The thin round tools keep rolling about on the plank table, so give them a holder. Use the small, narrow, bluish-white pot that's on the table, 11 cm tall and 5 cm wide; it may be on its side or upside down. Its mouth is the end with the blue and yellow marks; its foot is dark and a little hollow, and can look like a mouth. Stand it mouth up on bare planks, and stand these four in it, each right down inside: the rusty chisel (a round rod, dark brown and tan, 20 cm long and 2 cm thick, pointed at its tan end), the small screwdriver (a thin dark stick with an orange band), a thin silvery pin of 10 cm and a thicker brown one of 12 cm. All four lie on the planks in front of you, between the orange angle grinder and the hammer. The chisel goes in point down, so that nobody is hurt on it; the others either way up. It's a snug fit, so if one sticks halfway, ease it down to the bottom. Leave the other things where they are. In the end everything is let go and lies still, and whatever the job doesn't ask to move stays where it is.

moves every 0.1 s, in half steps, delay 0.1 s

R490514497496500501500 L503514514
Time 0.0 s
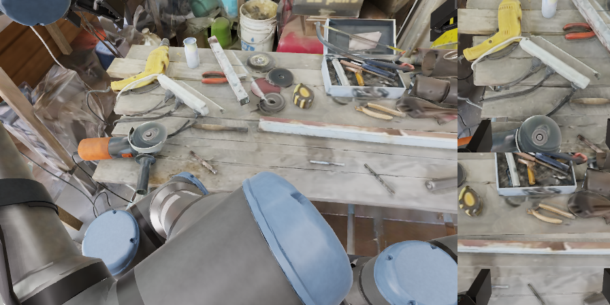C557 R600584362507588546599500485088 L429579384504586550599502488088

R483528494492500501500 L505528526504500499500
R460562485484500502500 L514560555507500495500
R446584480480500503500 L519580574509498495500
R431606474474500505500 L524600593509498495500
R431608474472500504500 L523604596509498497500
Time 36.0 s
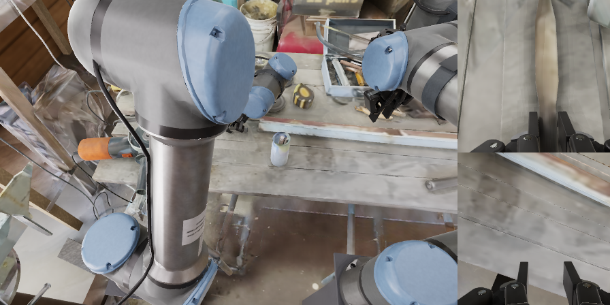C557 R584635360500600500597500525030 L488686397450586506513501599018

L500498500500500500482
L500498500500500500482
L502486499
L502474499
L509438497500500494490
L517412494500500487490
L534380488498500477490
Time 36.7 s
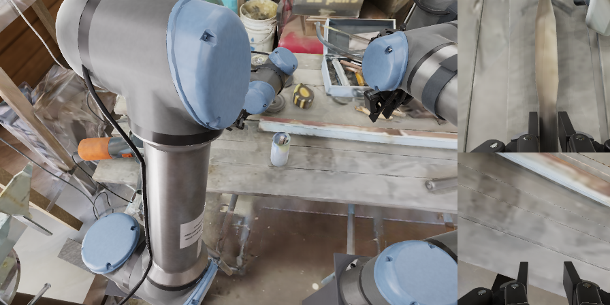C557 R584635360500600500597500525030 L489680396451587506513501599018

L542370482498500471490
L551362477496502467490
L550362475496502467490
L552362474496502465490
L554364474495500463490
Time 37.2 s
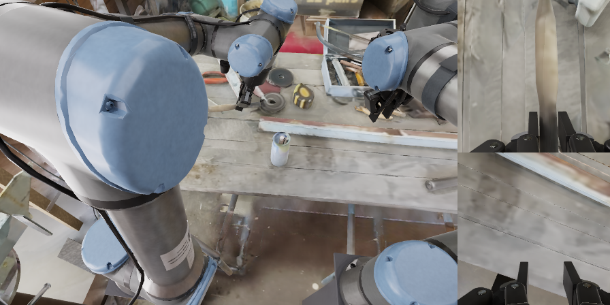C557 R584635360500600500597500525030 L499650391473596503514501599018

L568376466493500453490
L581386459493500445490
L593398453492502437490
L597404451492502437490
L577430461494502449490
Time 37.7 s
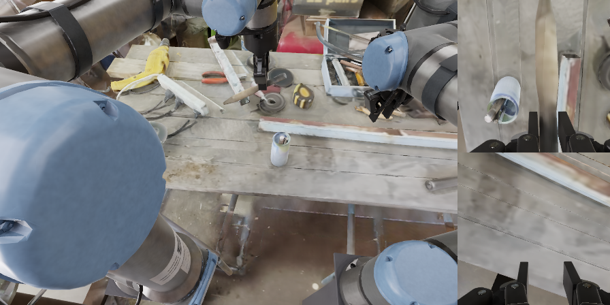C557 R584635360500600500597500525030 L519622381519598497515500599018

L553452472495500463490
L524480489498500484490
L511490496500500494490
hold
hold
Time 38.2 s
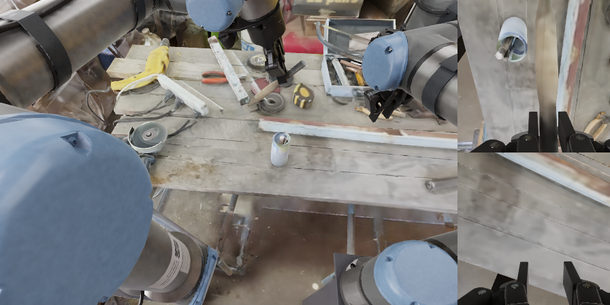C557 R584635360500600500597500525030 L526616378534594495515500599018

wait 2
L501494497498500490490
L502488493496500478490
L503478484490500455490
L502474478486498439490
L497480475483498425490
L495488474485498425490
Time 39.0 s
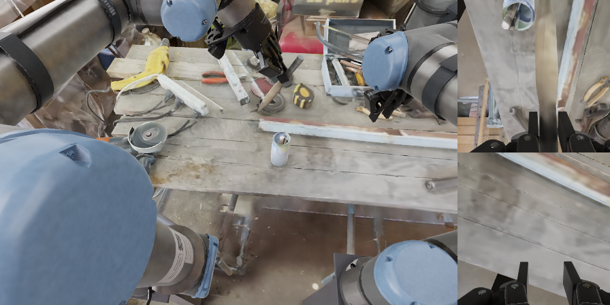C557 R584635360500600500597500525030 L526612375560579489515502599018

L495504481488498438490
L498514484491498452490
L502528489495498474490
L502534493498500488490
L503538497
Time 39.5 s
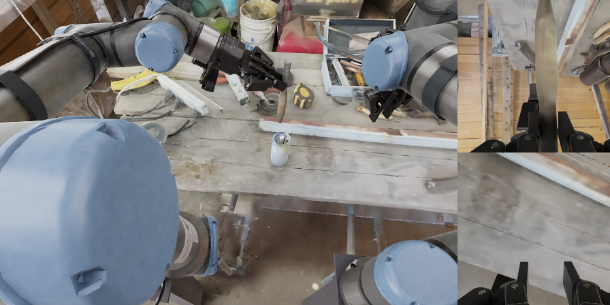C557 R584635360500600500597500525030 L526615370586549485515504599018

L501542497
L500548496
L500552496
L500554496
L500554496
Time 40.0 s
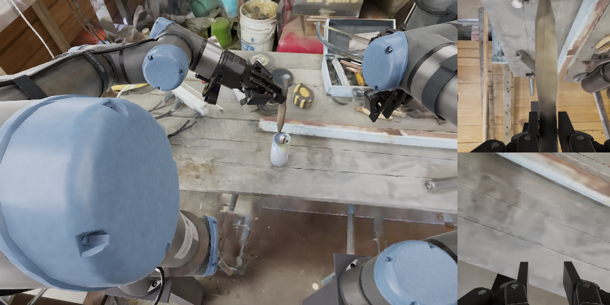C557 R584635360500600500597500525030 L526624370586549485515504599018

L500554496
L500554496
L502554495
L502554495
L503554497
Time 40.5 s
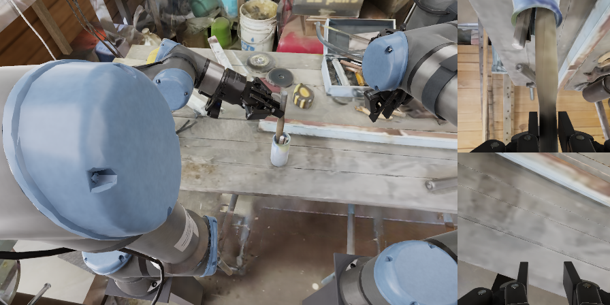C557 R584635360500600500597500525030 L526636369586549485515504599018

L501552497
L500544496
L500536496
L501524497
L500516500
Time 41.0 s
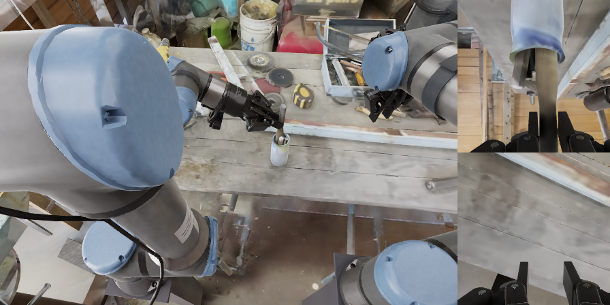C557 R584635360500600500597500525030 L526646368586549485515504599018

L500508500
L500504500
hold
hold
hold
L500500500500498500540
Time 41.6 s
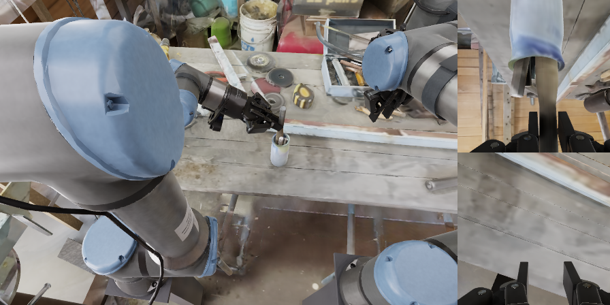C557 R584635360500600500597500525030 L526647368586549485515504599018

L500500500500498500540
L500500500500500500540
L500500500500500500540
L486496503500500500540
L472492504500500500531
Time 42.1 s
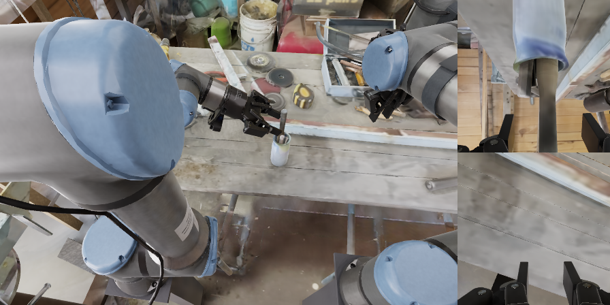C557 R584635360500600500597500525030 L526648368586549485514504599069

L437480508504500500518
L415472512506500500505
L399464516508500504500
L399462516507500508500
L406452516509500529500
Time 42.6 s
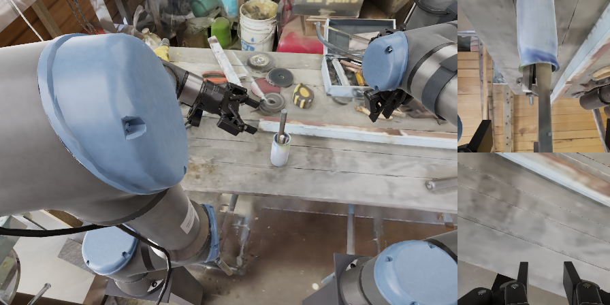C557 R584635360500600500597500525030 L508641370585551487515501599087

L409446514510500545500
L436450511507500548500
L453462507506500538500
L482480502502500518500
L492490501503500508500
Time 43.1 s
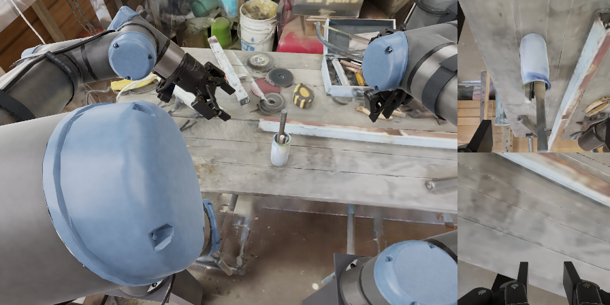C557 R584635360500600500597500525030 L494633373567573490514500599087

hold
hold
hold
hold
hold
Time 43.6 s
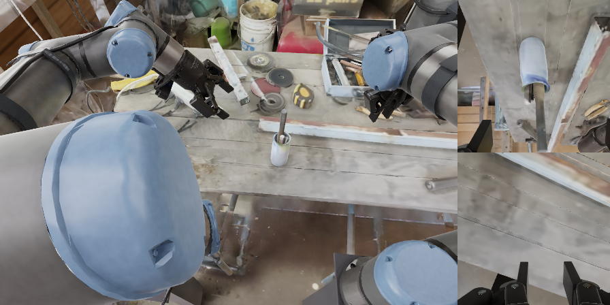C557 R584635360500600500597500525030 L494632373566574491514500599087

hold
hold
hold
hold
hold
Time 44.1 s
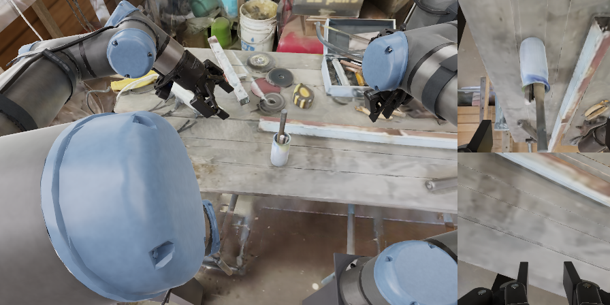C557 R584635360500600500597500525030 L494632373566574491514500599087

hold
hold
hold
hold
hold
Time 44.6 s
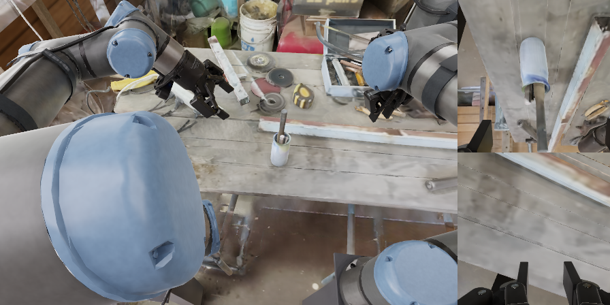C557 R584635360500600500597500525030 L494632373566574491514500599087

done
